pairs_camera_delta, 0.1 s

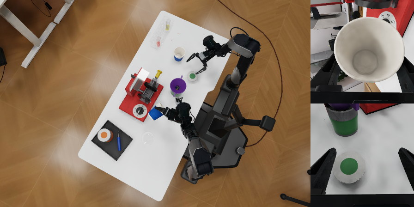R 243 -238 1344, -78 57 27, -55 -82 17, 94. L 24 42 1192, -78 -27 57, 45 40 80, 71. Camera 1357, -1 -23 -97

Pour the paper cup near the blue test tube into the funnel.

R: position x=+17 y=+38 z=+27 rotation rx=-1.8 ry=-1.9 rz=-9.3 grip=+1 | L: position x=-32 y=+64 z=-21 rotation rx=+7.4 ry=+3.1 rz=-6.4 grip=-2
